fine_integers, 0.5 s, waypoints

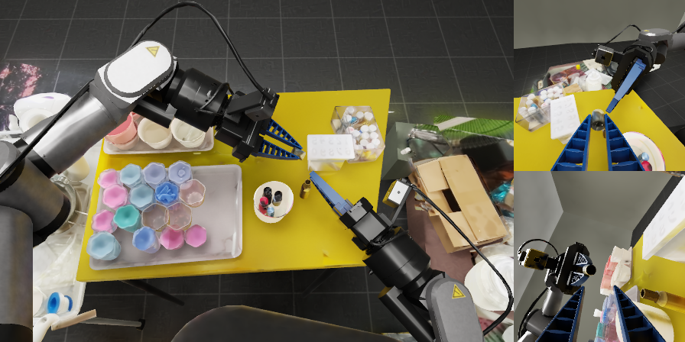R 410 -57 126, 61 78 9, 28 -11 -95, 37. L 447 -7 153, -11 -92 -37, -99 13 -2, 17. Camera 137 0 716, 42 8 -91, 19 -98 0
41039,-5652,12562,-14986,2847,-7689,3687,44697,-721,15312,13607,-15745,9487,1685

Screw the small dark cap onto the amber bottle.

41146,-7101,8609,-16859,-3386,-11479,3774,44102,-2562,14017,10682,-23136,6317,1095
